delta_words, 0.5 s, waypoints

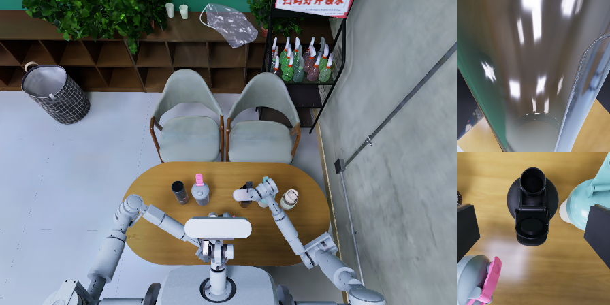R 99 1266 428, -2 94 34, 100 0 5, 88. L -61 1394 306, -3 91 41, 22 41 -88, 81. Camera 1526, 0 89 46, 100 0 0

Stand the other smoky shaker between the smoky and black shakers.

R right 0 L right 6 away 27 tipaway 5 ccw 5 tipright 8 close 41
